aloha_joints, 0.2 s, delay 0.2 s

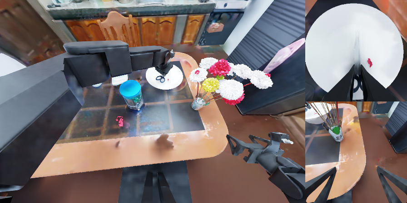R joints 55 17 -34 -131 -36 12 33, 271 -363 102, 79 0 -62, 0 -100 1, 99. L joints 72 -6 -92 62 81 18 -61, 673 -48 95, 22 -20 -96, -63 -77 2, 15. Torso joints 80. Base. Camera 216 27 509, 50 0 -87, 1 -100 0
[1.264, -0.102, -1.608, 1.075, 1.414, 0.307, -1.056, 0.15, 0.963, 0.298, -0.600, -2.284, -0.625, 0.216, 0.576, 0.99, 0.080, 0.000, 0.000, 0.000]

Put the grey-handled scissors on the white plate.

[1.248, -0.085, -1.613, 1.025, 1.412, 0.277, -1.039, 0.00, 0.963, 0.298, -0.600, -2.284, -0.625, 0.216, 0.576, 0.99, 0.080, 0.000, 0.000, 0.000]
